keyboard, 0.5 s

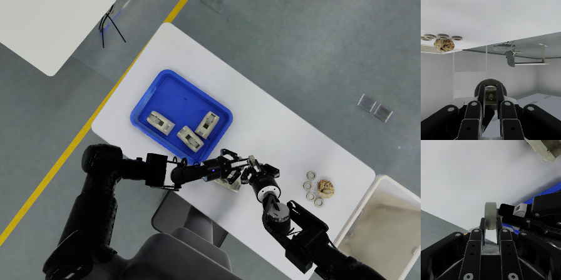R 158 827 -58, -10 86 49, -98 -1 -19, 18. L 131 856 -54, 93 32 18, -19 0 98, 17. Camera 1003, 0 100 3, 100 0 0

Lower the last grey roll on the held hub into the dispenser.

R> f1 s1 x18 L> x4
